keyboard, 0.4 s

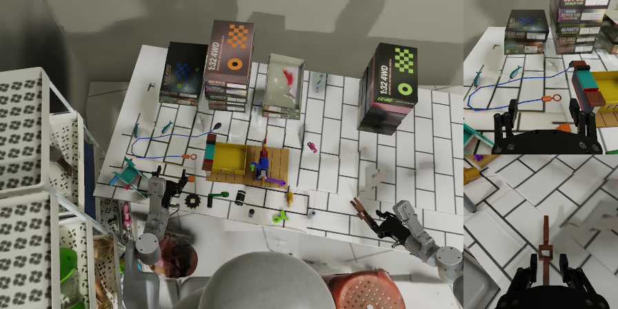R 466 1166 268, -42 65 64, 83 -2 56, 29. L -168 1111 394, 14 27 95, 99 0 -15, 69. Camera 1236, 1 93 38, 100 -2 0

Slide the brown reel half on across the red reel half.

R> a1 f32 s1 x3
